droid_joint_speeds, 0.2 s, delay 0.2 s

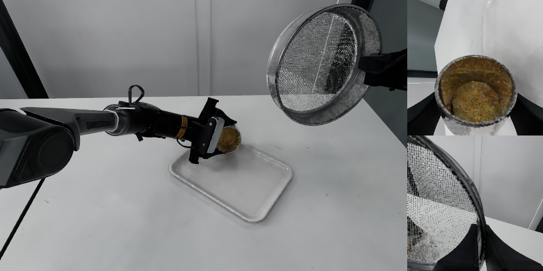R joints -24 94 -59 -80 -47 63, 458 -330 274, 90 37 -24, 38 -93 -1, 6. L joints -23 145 -108 96 -40 0, 506 -74 55, 32 -81 -49, -47 31 -83, 74. Camera -1 -31 488, 76 2 -65, 1 -100 -2

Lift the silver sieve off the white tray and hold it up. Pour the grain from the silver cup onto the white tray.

[0.00, 0.00, 0.00, 0.00, 0.00, 0.00, 1.00, 0.00, 0.00, 0.00, 0.00, 0.00, 0.00, 0.45]
